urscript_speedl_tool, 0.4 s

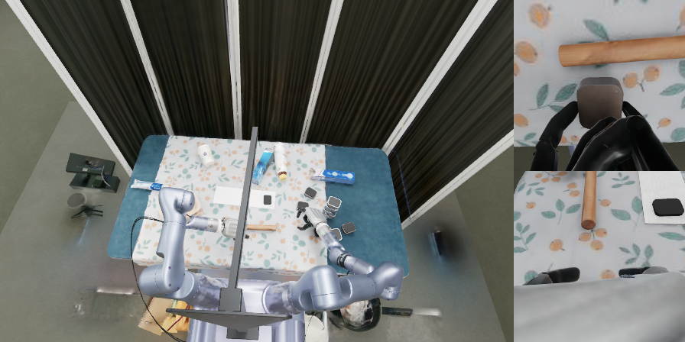R 211 1280 496, -77 64 -1, 3 5 100, 45, tips -14 90 125, -25 127 141, -30 80 93, -38 85 71, -52 85 59. L -71 1275 435, -2 99 -15, 99 0 -11, 46, tips 23 89 122, 42 128 137, 34 78 80, 43 82 63, 56 84 49. Camera 1329, 1 86 52, 100 -1 0

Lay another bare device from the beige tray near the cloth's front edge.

speedl(in_tool([0.000, 0.000, 0.000, 0.00, 0.00, 0.00]), a=5) # right
rq_move(147) # right
set_thumb([0.000, 0.000, 0.000]) # right
set_index([0.000, 0.000, 0.000]) # right
set_middle([0.000, 0.000, 0.000]) # right
set_ring([0.000, 0.000, 0.000]) # right
set_little([0.000, 0.000, 0.000]) # right
speedl(in_tool([-0.033, 0.089, 0.016, 0.10, 0.01, 0.71]), a=5) # left
rq_move(176) # left
set_thumb([0.000, 0.000, 0.000]) # left
set_index([0.000, 0.000, 0.000]) # left
set_middle([0.000, 0.000, 0.000]) # left
set_ring([0.000, 0.000, 0.000]) # left
set_little([0.000, 0.000, 0.000]) # left
